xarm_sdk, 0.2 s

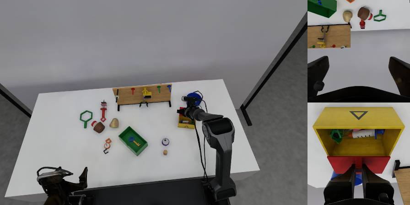R 464 -269 79, 49 -11 -86, 22 97 0, 10. L 110 295 303, 86 -8 -50, 9 100 1, 99. Camera -89 -33 1042, 56 -3 -83, -8 -100 -2
right.set_servo_cartesian([463.8, -269.2, 78.8, -179.9, 30.2, 167.2])
right.set_gripper_position(83)
left.set_servo_cartesian([110.5, 294.7, 303.2, 179.3, 59.8, 173.9])
left.set_gripper_position(850)

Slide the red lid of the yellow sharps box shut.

right.set_servo_cartesian([436.4, -262.2, 77.8, -179.6, 29.8, 167.5])
right.set_gripper_position(26)
left.set_servo_cartesian([110.5, 294.7, 303.5, 179.3, 59.9, 174.0])
